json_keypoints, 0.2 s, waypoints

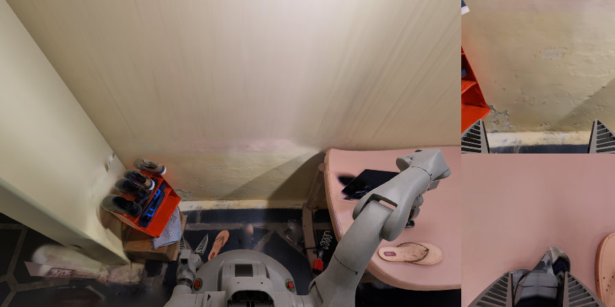R 365 -695 778, -10 -37 -92, -97 -18 17, 55. L 338 255 548, 93 -1 -36, 0 -100 1, 118. Camera -60 32 1655, 66 3 -75, 2 -100 -3
{"right": {"points": [376.5, -650.5, 888.9, 401.2, -687.8, 771.5, 328.7, -701.6, 784.5]}, "left": {"points": [225.5, 256.2, 591.3, 337.4, 186.0, 549.4, 337.8, 324.4, 547.4]}}

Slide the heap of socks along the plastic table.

{"right": {"points": [380.0, -656.5, 875.3, 402.2, -695.1, 757.7, 329.6, -709.5, 773.0]}}
